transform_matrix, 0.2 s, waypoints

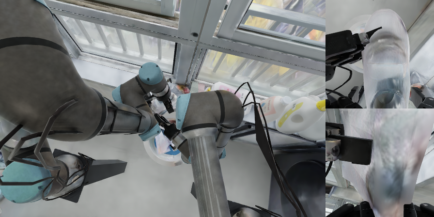R 367 111 208, 53 84 -13, 19 -27 -94, 44. L 427 52 250, 5 -22 -97, 80 59 -9, 88. Camera 155 3 1097, 26 7 -96, 27 -96 0
right matrix: 0.828 0.194 0.527 0.367 -0.470 -0.272 0.839 0.111 0.306 -0.942 -0.134 0.208; gripper: 0.044
left matrix: -0.592 0.804 0.051 0.427 0.779 0.588 -0.217 0.052 -0.204 -0.089 -0.975 0.250; gripper: 0.088

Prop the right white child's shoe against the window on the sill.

right matrix: 0.828 0.195 0.527 0.367 -0.470 -0.272 0.840 0.111 0.307 -0.942 -0.134 0.208; gripper: 0.004
left matrix: -0.593 0.804 0.050 0.427 0.780 0.588 -0.215 0.052 -0.203 -0.088 -0.975 0.249; gripper: 0.084
